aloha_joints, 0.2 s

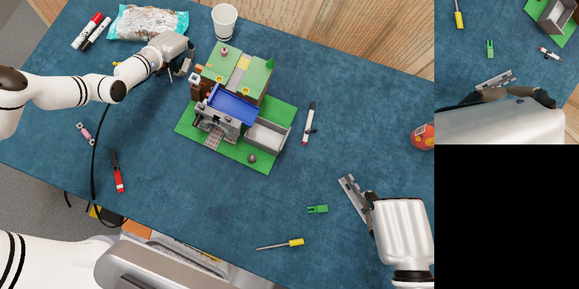R joints 30 -75 -35 -94 -84 110 -26, 292 -302 186, 32 19 -93, 80 48 37, 0, tips -4 84 121, -1 111 126, -9 86 77, -27 86 72, -46 90 69. L joints -51 -103 -23 -42 55 24 15, 541 227 15, 1 -32 -95, 100 -2 2, 47, tips -2 63 136, -1 131 143, 10 86 85, 28 87 81, 46 93 78. Camera 132 -46 767, 28 11 -95, 39 -92 0
[-0.893, -1.803, -0.402, -0.725, 0.966, 0.426, 0.270, 0.49, -0.002, 0.063, 0.136, -0.001, 0.131, 0.143, 0.010, 0.086, 0.085, 0.028, 0.087, 0.081, 0.046, 0.093, 0.078, 0.525, -1.315, -0.615, -1.642, -1.458, 1.924, -0.459, 0.00, -0.004, 0.084, 0.121, -0.001, 0.111, 0.126, -0.009, 0.086, 0.077, -0.027, 0.086, 0.072, -0.046, 0.090, 0.069]

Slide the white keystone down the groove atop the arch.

[-0.893, -1.803, -0.403, -0.725, 0.966, 0.425, 0.270, 0.53, -0.002, 0.063, 0.135, -0.001, 0.130, 0.143, 0.010, 0.086, 0.085, 0.028, 0.087, 0.081, 0.046, 0.093, 0.078, 0.525, -1.315, -0.615, -1.642, -1.458, 1.924, -0.459, 0.00, -0.004, 0.084, 0.121, -0.001, 0.110, 0.126, -0.009, 0.086, 0.077, -0.027, 0.086, 0.072, -0.046, 0.090, 0.069]
